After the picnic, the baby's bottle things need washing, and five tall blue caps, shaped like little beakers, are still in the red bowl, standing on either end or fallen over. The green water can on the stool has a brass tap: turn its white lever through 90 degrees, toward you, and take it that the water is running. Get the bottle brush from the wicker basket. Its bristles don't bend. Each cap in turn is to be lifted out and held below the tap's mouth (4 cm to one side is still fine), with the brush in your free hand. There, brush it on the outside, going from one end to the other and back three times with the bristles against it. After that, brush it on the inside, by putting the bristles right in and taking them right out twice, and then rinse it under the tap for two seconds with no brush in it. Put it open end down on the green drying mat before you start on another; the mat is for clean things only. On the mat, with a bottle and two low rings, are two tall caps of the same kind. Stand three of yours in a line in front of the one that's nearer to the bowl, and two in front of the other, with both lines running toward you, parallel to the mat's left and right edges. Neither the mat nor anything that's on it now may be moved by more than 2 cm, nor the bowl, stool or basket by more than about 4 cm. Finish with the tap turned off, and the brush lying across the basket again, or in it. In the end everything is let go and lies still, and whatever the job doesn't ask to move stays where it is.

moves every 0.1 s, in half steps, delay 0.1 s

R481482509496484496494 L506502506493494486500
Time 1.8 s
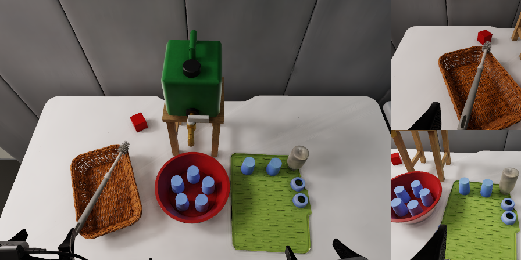C558 R555654278484547587599510513100 L417654285500548588600499501100

R459464519491470493494 L511504511484486475500
R444446532491458491490 L515506517478480465494
R438438540493454492493 L517504519477476459494
R441440548496454494490 L517504521477474457493
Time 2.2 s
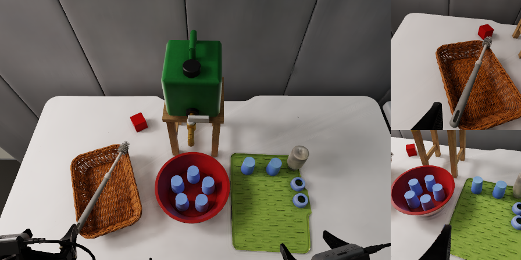C558 R549649280473552581596507528090 L418655287500555583599489508096

R441440552498456494493 L517504521479474459500
R460458539502470496500 L513502515486482471500
R461460545504472498492 L511502515486480473500
R459460553502470500493 L511502517484478469500
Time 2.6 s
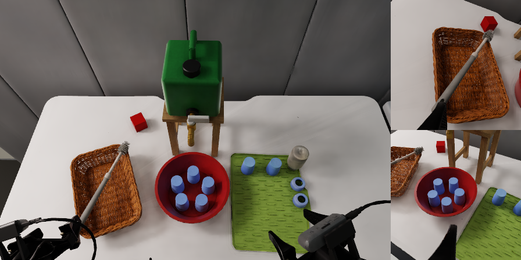C558 R541641287457555572587506548081 L420657290501564577593472522091

R467464546502476500500 L509500515486482475500
R463464550504474502493 L511500515486480473494
R462466559504472502493 L511502519484478471494
R467470552504476502500 L511502515486482477500
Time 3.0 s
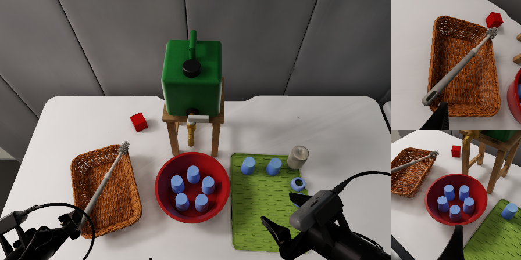C558 R536637292448555565581505559073 L421657292502569572587463533088

R466472558506476504493 L509504517486478475500
R462472567506474504493 L509506519484478475500
R468476558506478504500 L509504515486480477500
R468480564506478506493 L509504517486478475494
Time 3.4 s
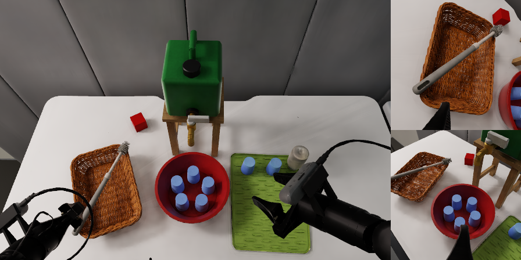C558 R530633303438554557570505571064 L423658295503575566576455547085

R464482570506478506493 L509506519484476473494
R468486564506480506500 L507506518486478477500
R468490570508480505493 L507506518486476477500
R467494576509480507493 L507506520484474477500
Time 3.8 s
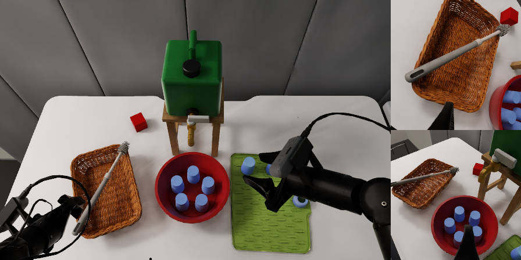C558 R525631312430551550561506579056 L424660297506579560564451559080

R470494568509482507500 L505506518487478479500
R469500572510484507493 L501506520487476481494
R469504576510484507493 L501508520487476481494
R471504572510486507500 L503506520487476479500
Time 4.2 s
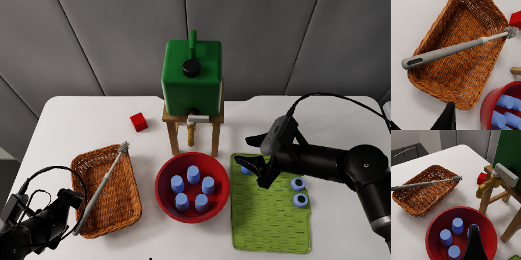C558 R521632322425548545554505584048 L424661299507583555551449569077

R471512574510486507493 L505506522487476479500
R469516576511486509493 L505508522486474477500
R471518574510488507500 L503508520487474479500
R473524574510490507493 L503508520487474479495
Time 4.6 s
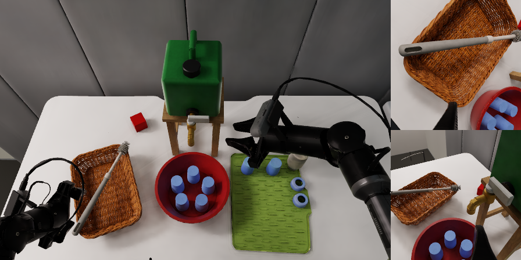C558 R516635335419543540546503589039 L425663302510587549535451580074

R473528576510490507493 L501508522487474479495
R473530574511490509500 L501510522487474479500
R481520551507494508500 L502512524482470477500
R490506527504498504500 L502514526480466475500
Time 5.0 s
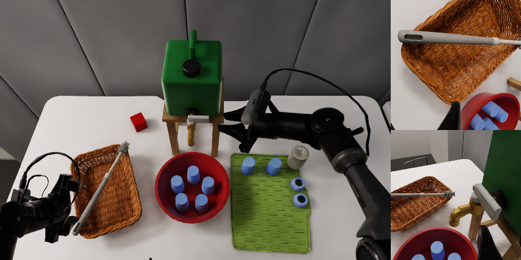C558 R512641347416539538541500591032 L425665306512589544518455587070

R495496508 L502518528478462473494
R496494504 L502520528478460473494
R496496504 L500522528478458473494
R496496504 L498522528478458473500
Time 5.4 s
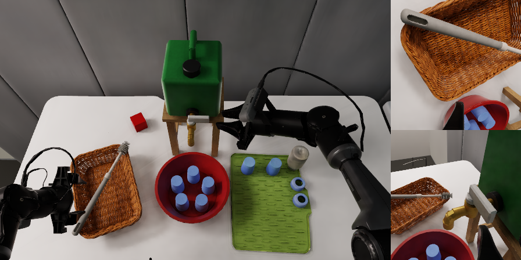C558 R511641349416538538541500591032 L425668310516592536495465593064

R498496504 L496522528478458473500
L496522528478458473500
L496524528478458475495
L496524528478458475495
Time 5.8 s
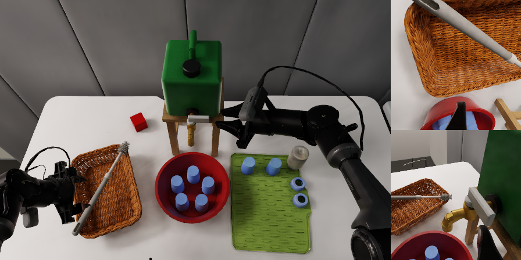C558 R511641349415537538541499591032 L424672314522594528470479593061

L496526526478458475495
L494526526476458477500
L494528526476456477500
L494528526476456477500
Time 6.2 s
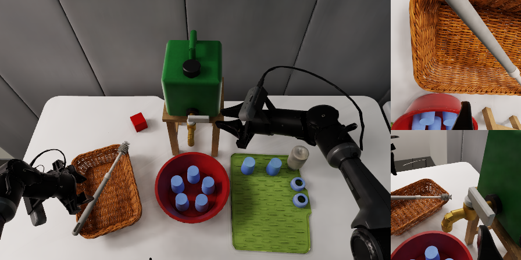C558 R511641349415537538541499591032 L423677318527594521448496586055

L492530525476456477495
L492530525476456477495
L491528523479458479494
L491526521481464483500
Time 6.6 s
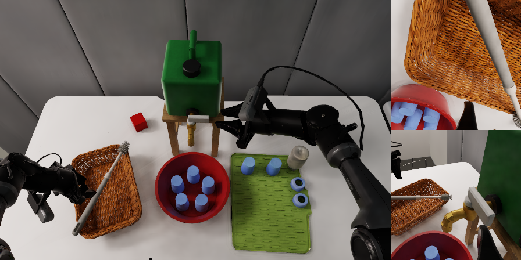C558 R511641349415537538541499591032 L421682322533593516431513571050

L493522518483470485500
L495514514489480491500
L497510510491482493500
L497512510491482493500
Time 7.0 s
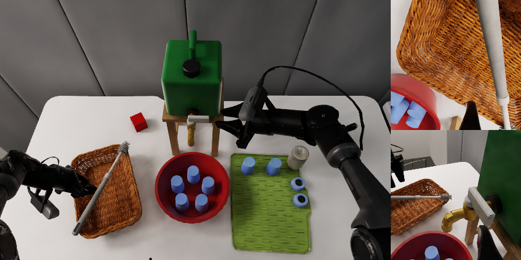C558 R511641349415537538541499591032 L420685324537592513423522559047

L495514510489480491500
L495516512489478491500
L495514512489480491500
L497508508493486492500
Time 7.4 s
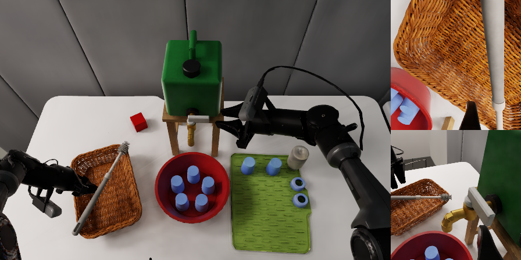C558 R511641349415537538541499591032 L419688325539591512419528551047

L498504506496490496500
L500500504498494496500
hold
hold
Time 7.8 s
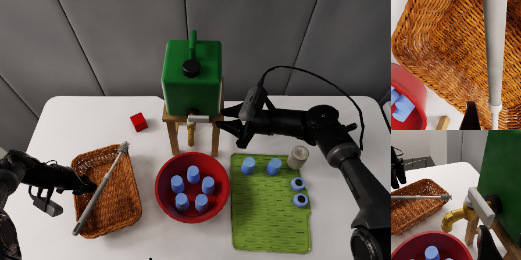C558 R511641349415537538541499591032 L419688326540591512417530547047

hold
hold
hold
hold
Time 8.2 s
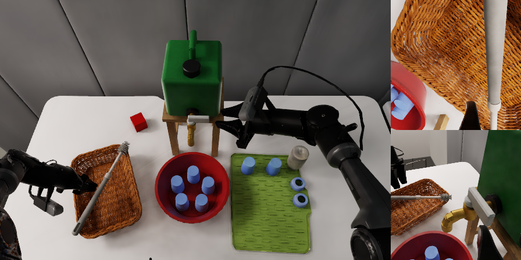C558 R511641349415537538541499591032 L419688326540591512417531546047

hold
hold
R474510504 L508528499492490495500
R448518509 L516558499483478489500
R439524516502500500500 L520576501485478489500
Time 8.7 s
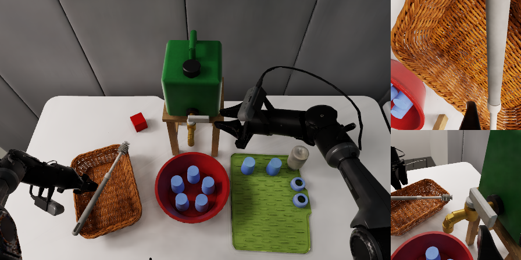C558 R510641349415537538541500591032 L419689326541590512416532545047

R447522523 L520582501490484495500
R468514508497514490500 L516564501496494498500
R483506489493526480500 L512548501
R493502480488534477500 L508526497
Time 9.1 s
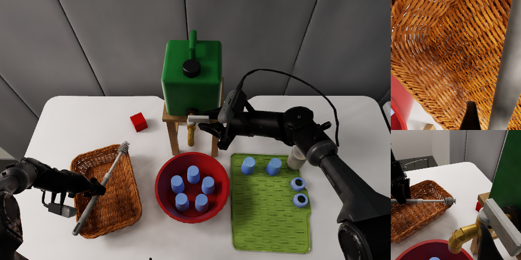C558 R500645350416539538541500591032 L422702327545589510414540532047

R496500476488536477500 L506514496
R497500478489532481500 L504508494500502502460
R495500482489530483500 L504506494500502502460
R495498486491528487500 L504506494500502502467
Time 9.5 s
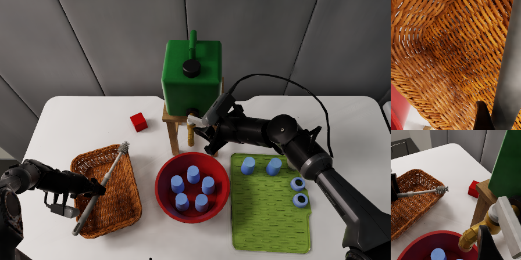C558 R498646347429552548556500583032 L422703327545589510414540532024

R495494490495530488500 L504506496500502502486
R494488494497528492500 L504504496500502502486
R492486495500528494500 L502504496500502500486
R488486493500526496500 L499482492508514501490
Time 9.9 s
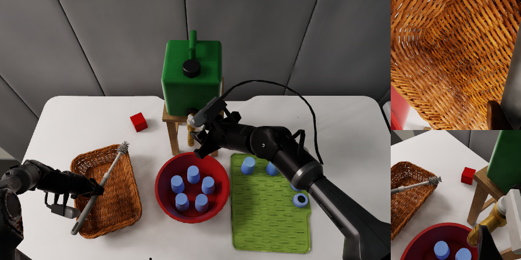C558 R497648345441560554568500573032 L422703327544589510414539532015

R486484493500526498500 L497460488516526503490
R486482495502526500500 L495446488524536504490
R484482497504526502500 L493436492526540506490
R482482499504528502500 L488444501526540506490
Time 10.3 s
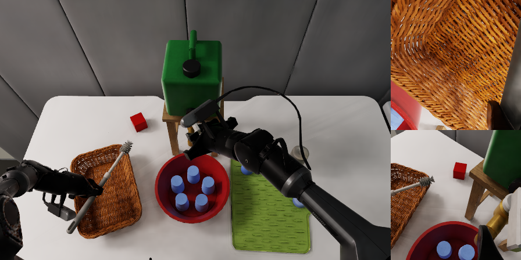C558 R495648344452564560578500563032 L422699326544589513418534546015

R482484501506528504500 L485450511527540508490
R480486505508528503500 L480456527529540508490
R478486507510530505500 L476460538529542510490
R477486510512530505500 L473464542529542510490
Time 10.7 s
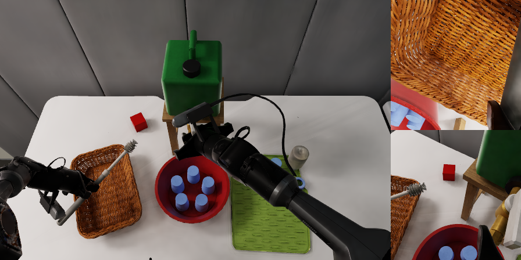C558 R493647343462563568587500549032 L421693328544589516429523567015

R477486512514530507500 L473470542527542510490
R475484514519532509500 L473474540525540510490
R475484516523532509500 L475474540525540510490
R475484512519520509500 L475474540525540510490
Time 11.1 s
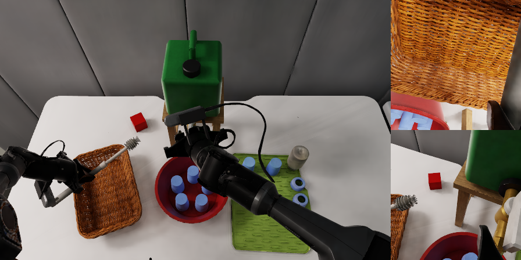C558 R491647344474560576594499533032 L418690334543588519443510582015

R476484508514506507500 L472474538525542510490
R478484503510496505500 L472474536525542510490
R478484501508492503500 L470474536525542512490
R490482493508490501500 L470474536525540512490
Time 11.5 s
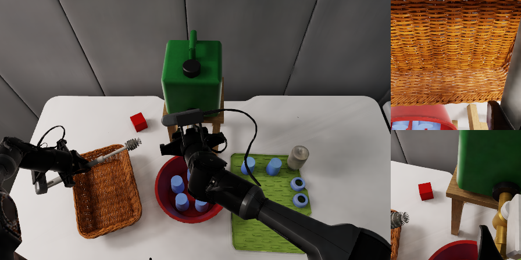C558 R491647346483555582598499520032 L415688341543588522465494593015

R503480482508490501500 L470472536527540512490
R505472456506492502500 L470474534525540514490
R505464429504494504500 L472474532525540514490
R506468443 L477478522517528511490
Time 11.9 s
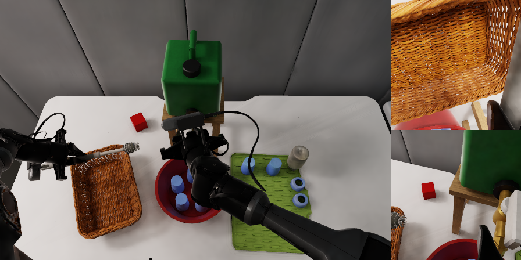C558 R491646342480554582597499524032 L411685346542587525487479597015

R508508461496500500500 L479480517515524509490
R510550475488504497500 L479480517512522507490
R513578479484506495500 L477478520515524509490
R511564485486506497500 L481480513512520507490
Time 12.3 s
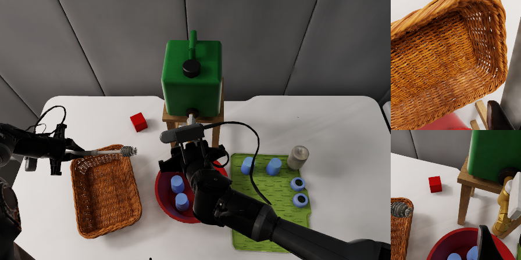C558 R490645336478555581597500526032 L410684349542587526499471596015

R505572484484506495500 L484484507508512505490
R501580484480504495500 L488486503504506504490
R499592480476504496500 L488486503
R499574484482504497500 L488488503
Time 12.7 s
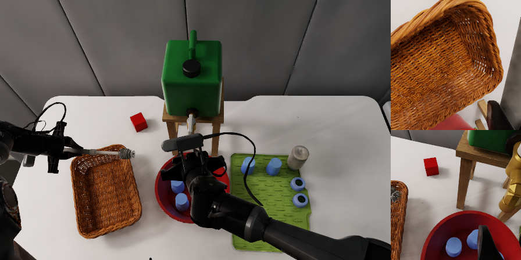C558 R491658333483563575597499523032 L409683351542587527507467594015

R497574486480504497500 L490488503
R495580488478506495500 L492490501
R493592486474506496500 L496494498
R495570490480504495500 L498496498
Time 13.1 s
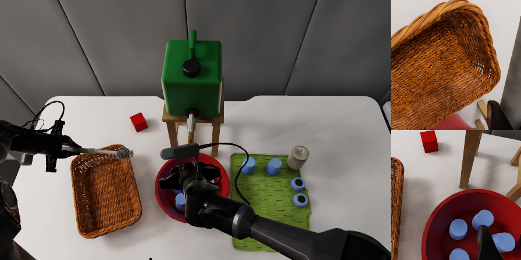C558 R489671330486572567598500521032 L408682351542587528508466594015

R490564497480504497512
R484564501480506495512
R480570503478506495507
R486562501480506495500
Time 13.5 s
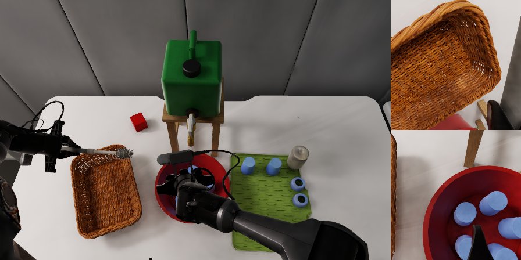C558 R486683328489580558598500519043 L407682351542587527508467594014

R492550505482506495512
R492540507484506497512
R494532506486504497507
R498528506488504497500
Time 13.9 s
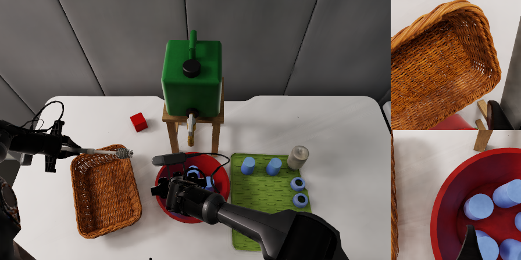C558 R482691328490586550599501517054 L407682351542587527508467594014

R500524506492504495500
R502520506492504497500
R502518504494504496500
R502516504492504497500
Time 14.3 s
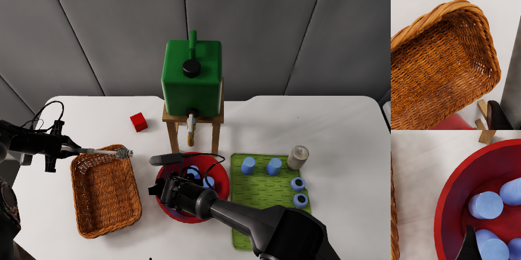C558 R481695329492588546599501516055 L407682351542587527508466594014

R502516506492504497500
R504512506494502496500
R510508503
R510504503
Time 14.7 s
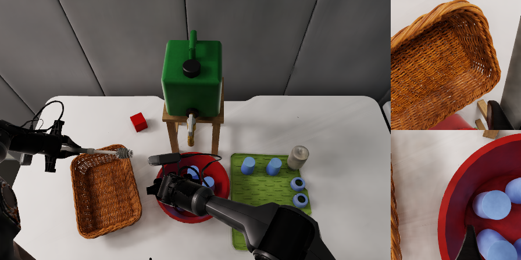C558 R479697329493590543599500515055 L407682351541587527508466594014

R510502503
R512502503
R512502503
R510502503
R506502502
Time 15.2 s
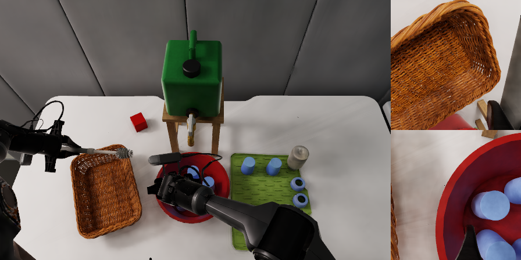C558 R480697329493590543599500515055 L407682351541587527508466594014

R504500500
hold
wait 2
R501528512
R500554524
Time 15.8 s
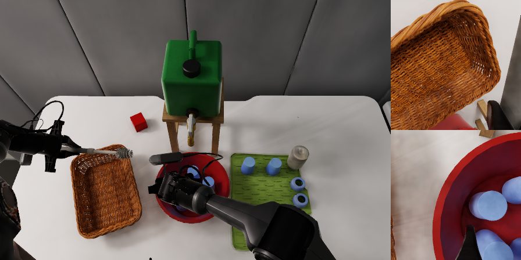C558 R480697329494590543599500515055 L407682351541587527508466594014

R500558526
R496558528
R492552531
R488546531
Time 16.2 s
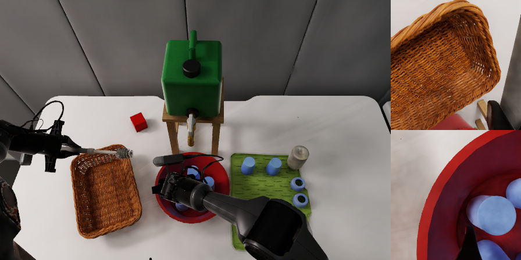C558 R482707332496591541599498514055 L407682351541587527508466594014

R486538529
R487522523
R489508517
R489500513
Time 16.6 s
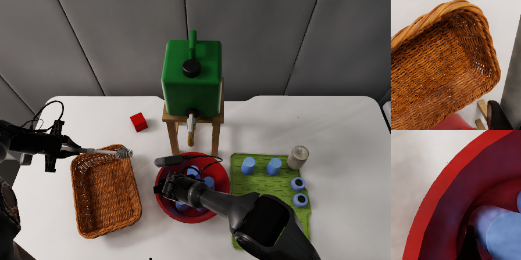C558 R482714335496591541599498514055 L407682351541587527508466594014

R489496511
R491496509502500504460
R491496509502500502460
R493496509502500502460
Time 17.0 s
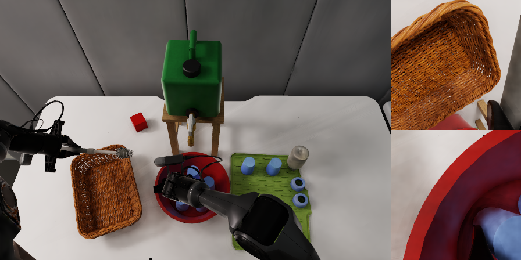C558 R481714336496591541599498514040 L407682351541587527508466594014

R494496504502500502464
R498498502502500502464
R498498502502500500464
R498470498509504513490
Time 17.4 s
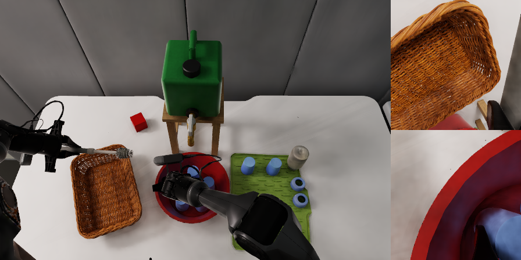C558 R480714337495591542599499514037 L407682351541587527508466594014

R500442496514510527490
R503418486517510539490
R503404480515510545490
R503428484510506533490
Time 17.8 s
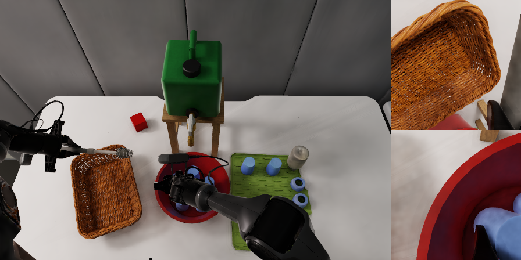C558 R481708336488587547599508510037 L407682351541587527508466594014

R515434481506504532490
R527434476502502530490
R529438478502502528490
R537434486504504532490
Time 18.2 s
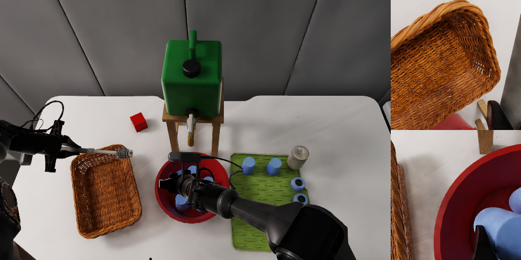C558 R484695333472581552596528508037 L407682351541587527508466594014

R546436493506504538490
R545452511509504542490
R536470530513504543490
R524488534511504543490
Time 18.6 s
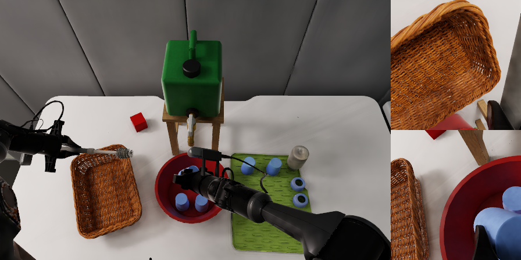C558 R491687333459573555589546506037 L407682351541587527508466594014

R520496535511502541490
R514502525507500540490 L528502504496500498490
R509512515502496538490 L559504510492498497490
R504512506500496528490 L559506510492498495490
